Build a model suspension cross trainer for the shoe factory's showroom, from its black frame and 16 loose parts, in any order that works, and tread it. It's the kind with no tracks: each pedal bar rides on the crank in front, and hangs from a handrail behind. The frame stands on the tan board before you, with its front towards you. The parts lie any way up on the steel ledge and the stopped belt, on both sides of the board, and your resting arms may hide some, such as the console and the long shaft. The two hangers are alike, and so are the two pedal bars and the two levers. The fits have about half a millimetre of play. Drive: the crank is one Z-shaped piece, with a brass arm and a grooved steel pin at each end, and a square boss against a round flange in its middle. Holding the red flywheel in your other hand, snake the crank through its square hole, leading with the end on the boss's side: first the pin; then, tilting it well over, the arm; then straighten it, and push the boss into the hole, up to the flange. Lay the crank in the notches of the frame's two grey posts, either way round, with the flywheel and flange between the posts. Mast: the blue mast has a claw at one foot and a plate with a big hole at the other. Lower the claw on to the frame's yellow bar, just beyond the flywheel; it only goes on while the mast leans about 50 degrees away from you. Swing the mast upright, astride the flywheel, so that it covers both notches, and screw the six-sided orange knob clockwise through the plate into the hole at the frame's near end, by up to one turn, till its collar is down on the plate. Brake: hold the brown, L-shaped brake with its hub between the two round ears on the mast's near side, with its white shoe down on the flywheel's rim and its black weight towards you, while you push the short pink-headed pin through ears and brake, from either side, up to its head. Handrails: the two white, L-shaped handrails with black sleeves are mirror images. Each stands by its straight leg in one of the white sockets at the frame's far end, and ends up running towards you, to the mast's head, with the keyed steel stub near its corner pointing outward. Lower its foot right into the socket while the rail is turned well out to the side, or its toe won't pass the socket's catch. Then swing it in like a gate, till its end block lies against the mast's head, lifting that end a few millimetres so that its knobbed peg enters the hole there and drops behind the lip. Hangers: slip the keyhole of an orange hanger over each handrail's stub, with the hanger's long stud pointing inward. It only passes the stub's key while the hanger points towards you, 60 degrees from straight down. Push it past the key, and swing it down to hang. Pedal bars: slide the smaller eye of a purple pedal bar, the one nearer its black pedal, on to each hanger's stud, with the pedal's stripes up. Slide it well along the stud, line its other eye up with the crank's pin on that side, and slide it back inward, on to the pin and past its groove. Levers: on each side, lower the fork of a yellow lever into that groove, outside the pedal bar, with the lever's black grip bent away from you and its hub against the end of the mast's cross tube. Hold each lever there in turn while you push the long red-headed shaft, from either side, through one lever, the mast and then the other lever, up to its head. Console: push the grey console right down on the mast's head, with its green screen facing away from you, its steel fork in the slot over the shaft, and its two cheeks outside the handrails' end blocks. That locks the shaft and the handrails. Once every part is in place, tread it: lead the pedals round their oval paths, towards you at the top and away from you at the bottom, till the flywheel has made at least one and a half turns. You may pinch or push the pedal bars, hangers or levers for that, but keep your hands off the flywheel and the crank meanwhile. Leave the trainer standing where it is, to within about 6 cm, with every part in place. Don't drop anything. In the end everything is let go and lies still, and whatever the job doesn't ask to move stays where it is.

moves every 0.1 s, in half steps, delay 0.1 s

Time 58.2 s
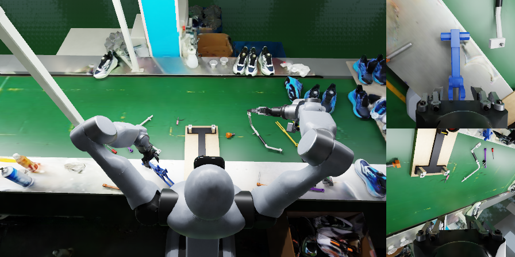C557 R564723420434561544425440472038e585631314 L431804376514598485565502576055e407650342

R499490504494490497500
R499494504494492497500
R496492499490490497500
R496488501489488495500
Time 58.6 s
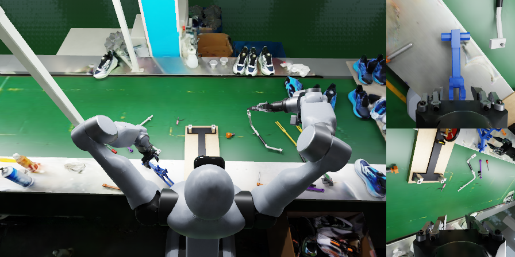C557 R564720420432565534427439470038e585632318 L431804376514598485565502576055e408650342

R496488501489488495500
R496490502489490495500 Le512494502
R498496502496496497500 Le512494502
hold
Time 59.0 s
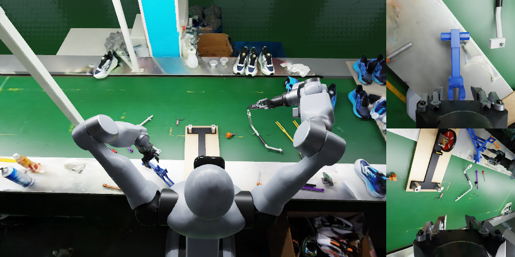C557 R563718419432569525427439469038e584633322 L431804376515598485565502576055e409649342

hold
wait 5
L506528497
L509558493
L509554489
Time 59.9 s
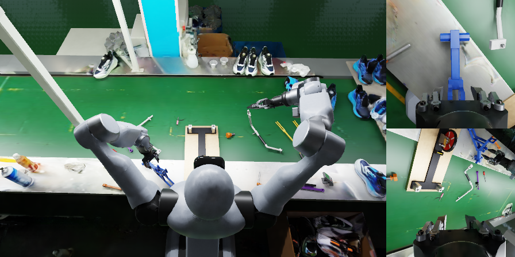C557 R563718419432569524427439469038e584633322 L431808376514598485565502576055e409651345

L507544491
L508546497e515524538
L507536493e520518534
L501522494
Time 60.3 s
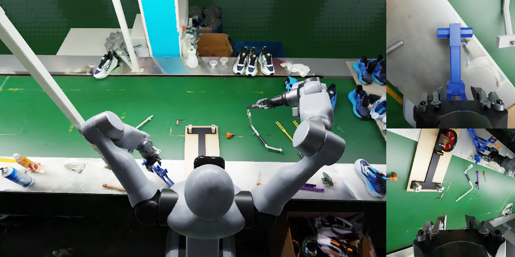C557 R563718419432569524427439469038e584633322 L433817375515598485565502576055e410657352

L500512498
L500508500
Le515498508
Le515496506
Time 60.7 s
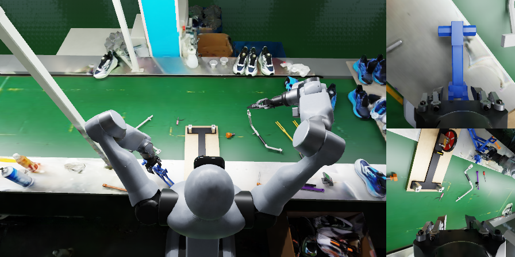C557 R563718419432569524427439469038e584633322 L433820374514598485565502576055e411658355

L498500500500502500460
L500500500500500500460
L500500500500500500460
L500500500500500500467
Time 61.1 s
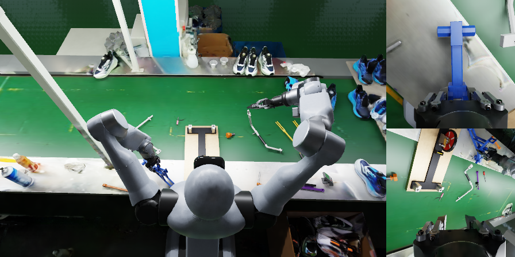C557 R563718419432569524427439469038e584633322 L433820374514598485565502576034e413658356

L500500500500500500467
L500500500500500500467
L500490500
L500480500
L500458500
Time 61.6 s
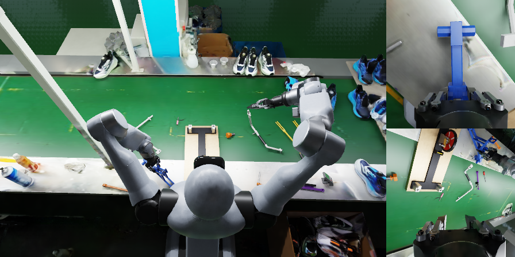C557 R563718419432569524427439469038e584633322 L433819374514598484565503576034e413657355

L500444500e520454467
L501438504e523450461
L500436502
L500460502
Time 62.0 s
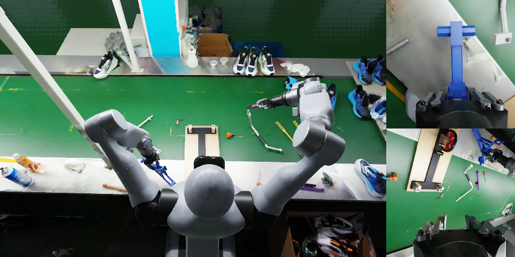C557 R563718419432569524427439469038e584633322 L433808374515598484565503576034e416650349

L500486502
hold
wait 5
L538476513509508495490
L574454527517514492490
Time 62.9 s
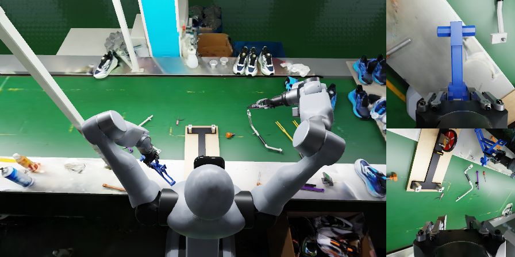C557 R563718419432569524427439469038e584633322 L434804374515598485566501575034e417646345

L595442536521518489490
L595444532521518489490
L593444533521518489490
L593444533519518490490
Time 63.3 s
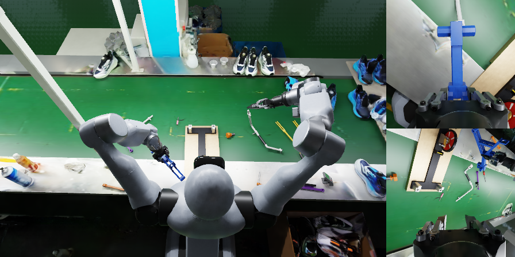C557 R563718419432569524427439469038e584633322 L450795381520598496573488568034e419641339

L593444535519518492490
L593444535521518491490
L595444534521518489490e505488479
L593442533521516489490
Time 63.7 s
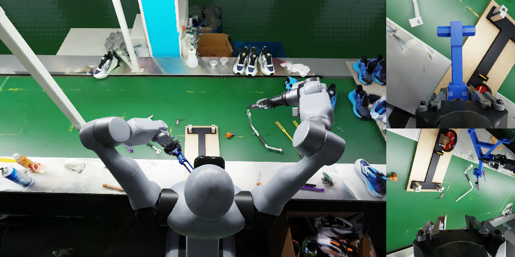C557 R563718419432569524427439469038e584633322 L471783389527596507580473554034e423636334

L595442534521516487490
L595442534521518489490
L593442537521518489490
L593440537521518489490
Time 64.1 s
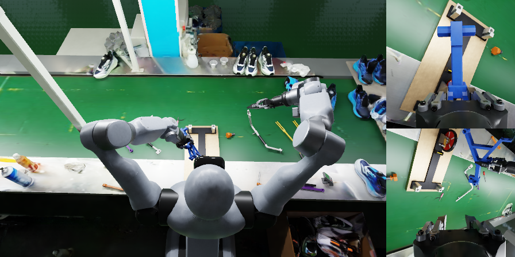C557 R563718419432569524427439469038e584633322 L490772396536592517583461539034e425634332

L593440537521518489490
L596440538521518489490e503504512
L594440539521516489490e500508516
L595440536521516489490
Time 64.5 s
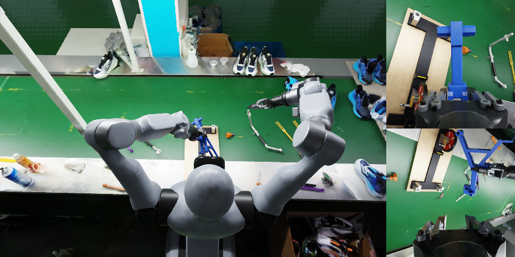C557 R563718419432569524427439469038e584633322 L509760403544586524584451522034e428634332

L597440534521518489490
L595440534521518487490
L593442537521516487490e515510526
L593442537521516489490e520510530
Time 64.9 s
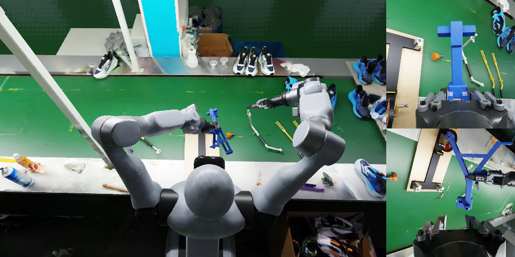C557 R563718419432569524427439469038e584633322 L526750410553580529582443506034e432634335

L597440534519518488490
L597438536519518488490
L595438536521516489490
L595438536521516489490
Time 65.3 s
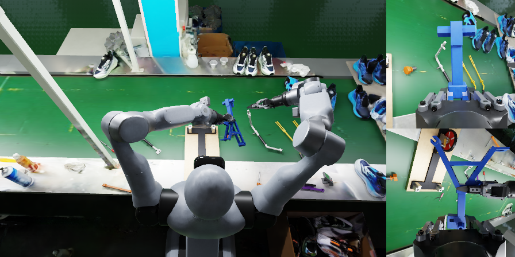C557 R563718419432569524427439469038e584633322 L547737418563570533577438485034e438636341

L557462523511510493490
L520484512
L502496504
L502496504
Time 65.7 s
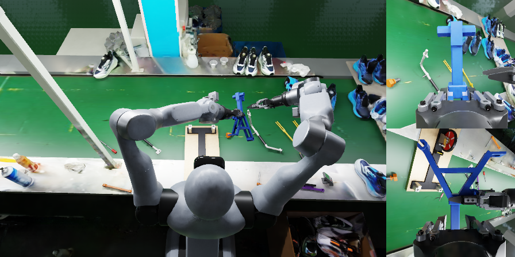C557 R563718419432569524427439469038e584633323 L557731421567566534574437476034e442636343

L502496504
L502496504
L502496504
L502496504
L502496502
L502496502
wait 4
R485516506498498502500
R471530510
R467536510
R474526505
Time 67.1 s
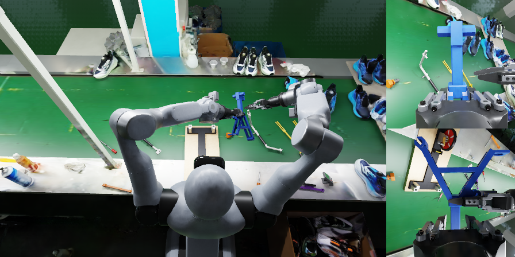C557 R559721421431569524428439468038e584633325 L557730421568565534573436476034e442636343

R480522505
R484518504e505504505
R484516502e505504505
R490508501
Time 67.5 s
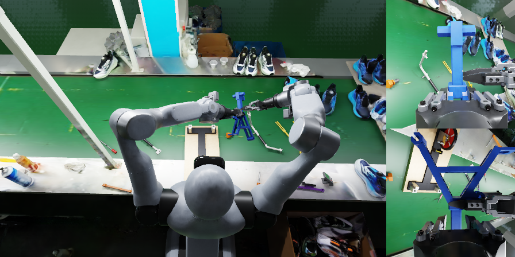C557 R556725422432569524427439468038e583634327 L557730421568565534573436476034e442636343

R492510501
R490512503
R488514503
R488512503
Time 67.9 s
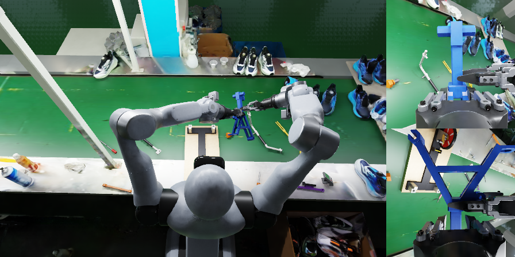C557 R554727423431569524428439468038e583634327 L557730421568565534573436476034e442636343

R492510501
R496506499
hold
R500502500500500502462
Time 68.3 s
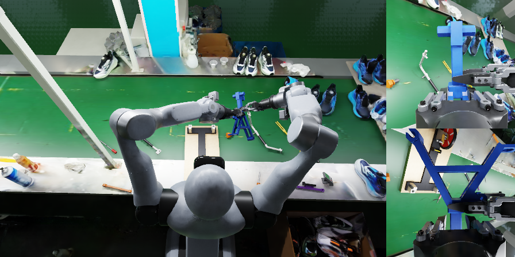C557 R552728423431569523428438468038e582634328 L557730421568565534573436476034e442636343

R500502500500500502462
R500502500500500500475
R500502500500500500479
R500502500500500500479
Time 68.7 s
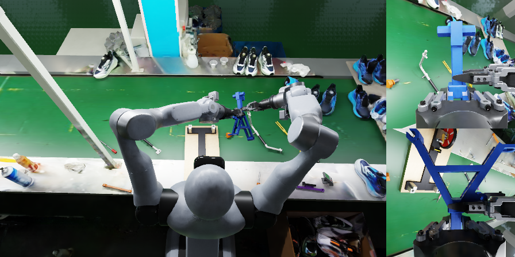C557 R552728423431568524428438468022e582634328 L557730421568565534573436476034e442636343

R500502500500500500479
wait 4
L500500500500500500514
L500500500500500500514
L500500500500500500512
L500504498
L500504498
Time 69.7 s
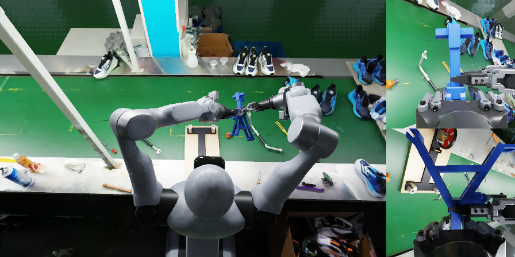C557 R552728423431568524428438468022e582634328 L557730422568565534573436476046e442636343

L500504498
L500504498
L485492490
L472478483
L451456476
L435446468
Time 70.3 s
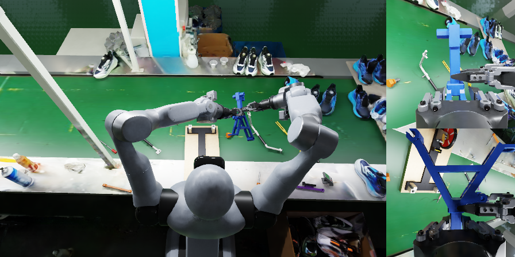C557 R552728423431568524428438468022e582634328 L555728420568565534573436476046e440635341

L457464479
L487490494
L498506496
L498504498
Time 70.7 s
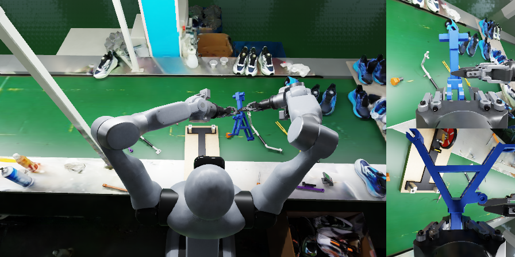C557 R552728423431568524428438468022e582634328 L547720416568565534573436476046e431633334

L498504498
L498504498
L498504498
hold
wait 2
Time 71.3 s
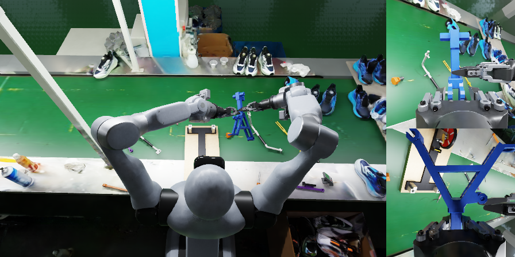C557 R552728423431568524428438468022e582634328 L547721416568565534573436476046e431633334

hold
R477520497501496510490 L488504500489496495500
R453540496504490518490 L475510497481492492500
R442554489503488522490 L470512500479490491500
R444556489505490522490 L476508499479490491500
R442558489505490522490 L482502498478490489500
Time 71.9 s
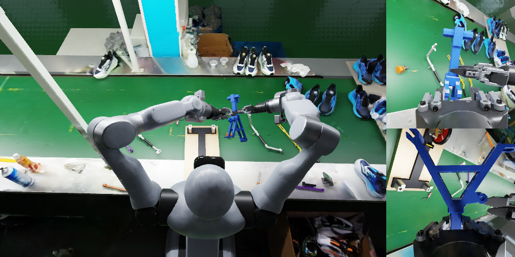C557 R544734423422558523438432460022e587639333 L541726415567568529573432490048e427635335

R442560485503488520490 L486498498480492486500
R440562485501488520490e541554549 L490494497480494482500
R438562486501488522490e541562553 L486498498478492485500
R444550491505490524490 L472522500477490491500
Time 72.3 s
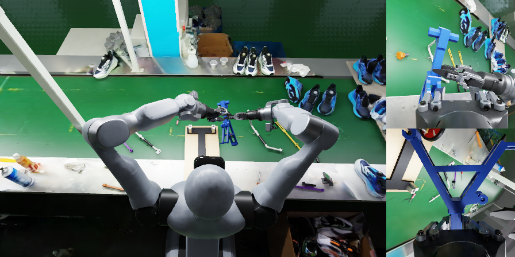C557 R532745422413546518452426453022e594648343 L537727413572566523567426505048e422638336

R445548493505488522490 L472524500479490493500
R445548495505488522490 L472528500477490493500
R447546495507490521490 L471528498477492491500e457536524
R447548495505490522490e522584550 L470530500477490491500e451544524
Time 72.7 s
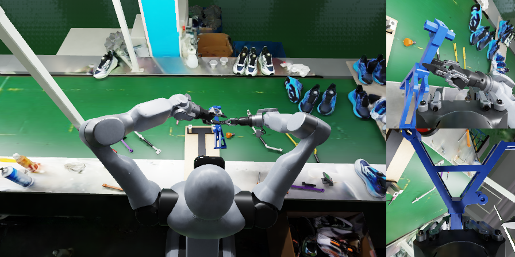C557 R521754420406531512468422446022e598661354 L531732412574565517562424522048e417642338

R445548495505490524490e520592550 L474530499477490491500
R447546497507490523490 L475530497479492491500
R449550494505490522490 L472532500477490491500
R449552496505490520490 L470536500475490491500e456548520
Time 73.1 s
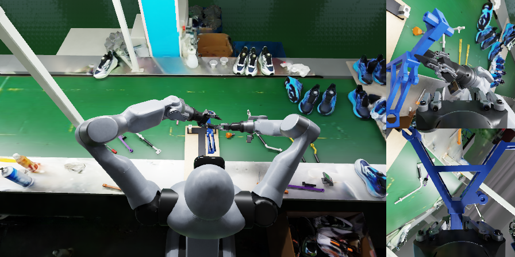C557 R510763419401515506484421441022e600679364 L526738410577563511555426538048e409649342

R451550496505492520490e498602534 L472536500477490493500e452554520
R470560500503496512490e509594521 L470538500474488489500
R490568503 L467544496470488488500
R499546504 L472536502479490493500
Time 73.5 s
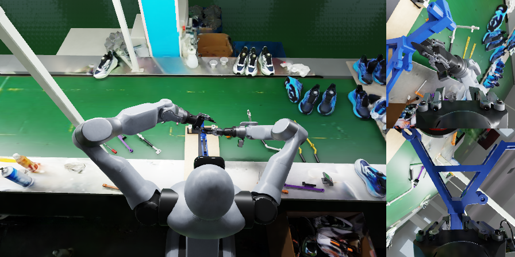C557 R502775418400505501495422438022e599696370 L520746408581559505547431555048e401658345

R498516500 L470538502479490493500e463552511
Re517518492 L466546498470488490500e453568512
Re521518489 L458560499464484486500
L460558499466486486500
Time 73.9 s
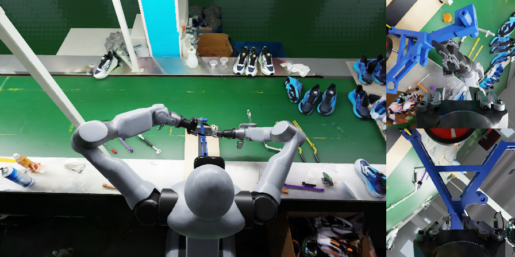C557 R502779419400505501495422438022e600701371 L514754407584554501537441571048e394668347

L456562500466486488500
L454562502466484488500e462572503
Re513514492 L454562500466484488500e459578497
Re517516492 L456560500466484488500
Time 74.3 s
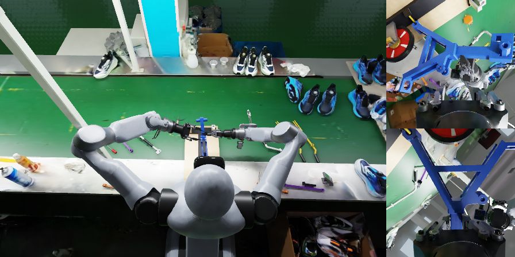C557 R502779419400505501495422438022e601702370 L507764405588547497527455585048e389678348

L460558499466486488500
L458558499466486488500e477564497
L470540502479490495500e477556491
L474532505483490494500
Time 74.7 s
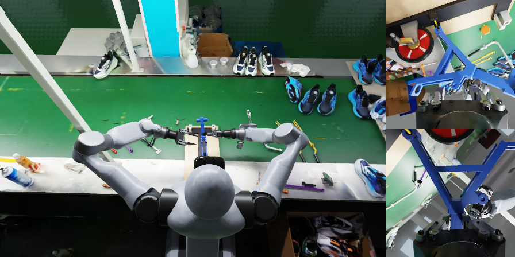C557 R502779419400505501495422438022e603703369 L500775403592538495515476596048e384690348

Re511514495 L476528503481492492500
Re513514492 L470538500479490495500
L480524503488494498500e484538488
L484520500490496497500e484540486
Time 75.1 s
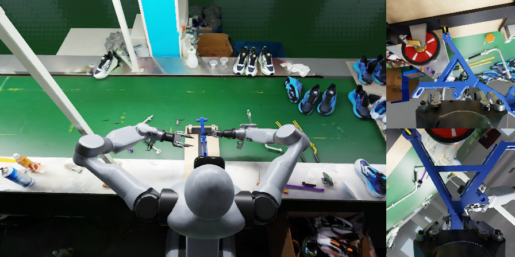C557 R502779419400505501495422438022e605705368 L495781402594533496508490599048e382697347

L484516504491494495500
L484518502489494495500
L486516502492494497500
Re509512495 L486516502492496499500
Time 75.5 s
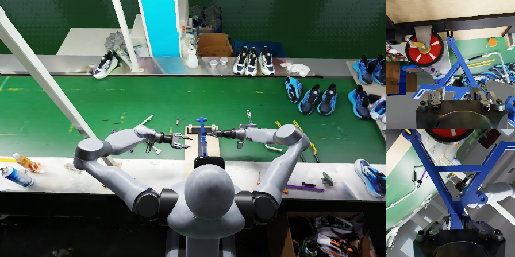C557 R502779419400505501495422438022e606705368 L493783402595530496505496600048e380702346

Re511514493 L486514502492496497500e491526489
L486516502492496497500e488530487
L488514502494496497500
L494508503
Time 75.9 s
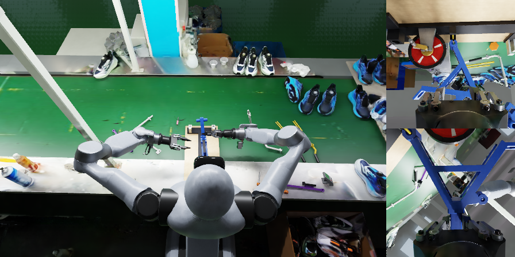C557 R502779419400505501495422438022e607706367 L491785402596528496503501600048e379706345

L496504502
hold
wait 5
R498502500501502504490
R498502500499506506490
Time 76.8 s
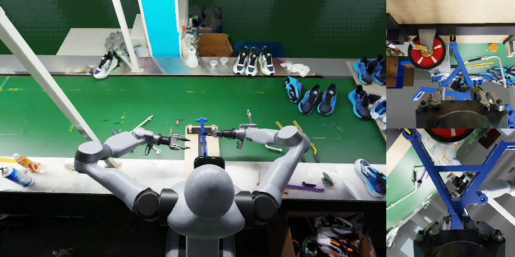C557 R502779419400505501495422438022e607706367 L490786402596527497502503600048e379707345

R500502500499508508490
R500500502499508508490
R500502500499506506490
R500504500501504504490
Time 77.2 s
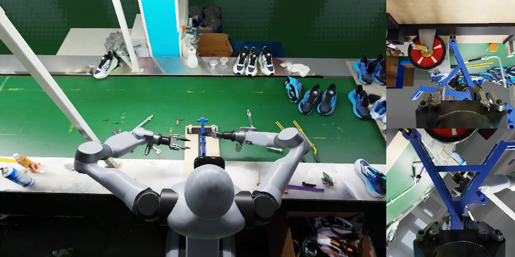C557 R501779419400499506497421438022e608710366 L490786402596527497502503600048e379707344

hold
hold
R501498504
R500498502
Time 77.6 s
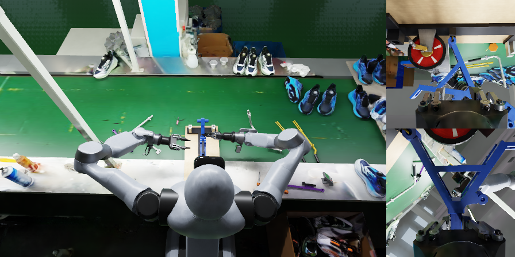C557 R501780419400498507497421438022e609711366 L490786402596527497502503600048e379707344

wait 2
R498498502
hold
R498502500
R500506500
R500508500
R500508502
R498506502
R498506502
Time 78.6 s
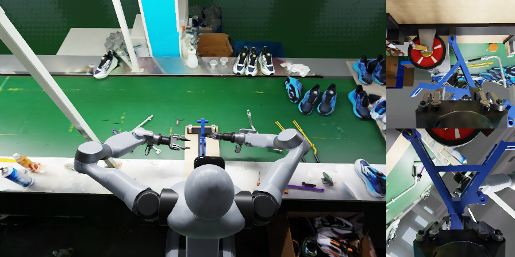C557 R501781419400498508497421438022e608712366 L490786402596527497502503600048e379707344

R500508502
R500510502
R500510502
R500508500
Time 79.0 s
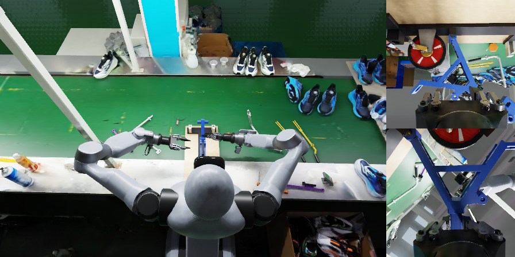C557 R501783419400498508497421438022e608713367 L490786402596527497502503600048e379707344

R500508502
R498508502
R498506502
hold
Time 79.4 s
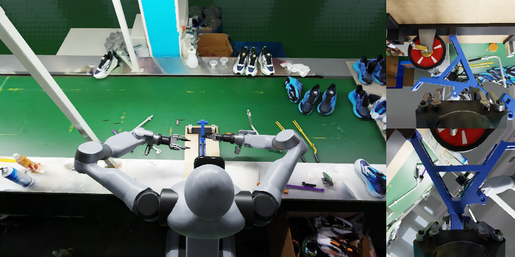C557 R501785419400498508497421438022e607714367 L490786402596527497502503600048e379707344

hold
hold
R501496490508500499490
R501492480516500500490
R502490467522500499490
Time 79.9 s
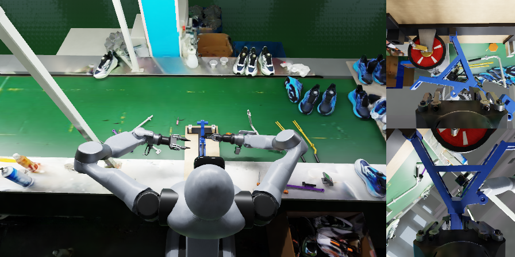C557 R501785418400498508497423436022e607714367 L490786402596527497502503600048e379707344

R501488462526500499490
R500490456530498496490
R502492453531496494490
R502496453531496492490
